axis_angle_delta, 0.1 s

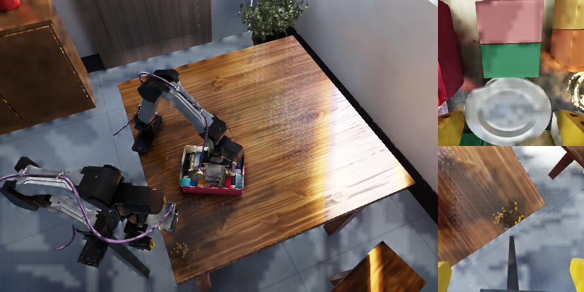R 255 -215 262, 34 2 -94, 6 -100 0, 93. L 339 114 30, 0 -9 -100, -99 -16 1, 74. Camera 495 -430 1084, -14 53 -84, 97 24 -1

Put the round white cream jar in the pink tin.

right position: 0.0 0.0 0.0; gripper: 9.3
left position: -1.1 0.2 5.3; rotation: -0.14 0.99 -0.01 2.2; gripper: 7.3
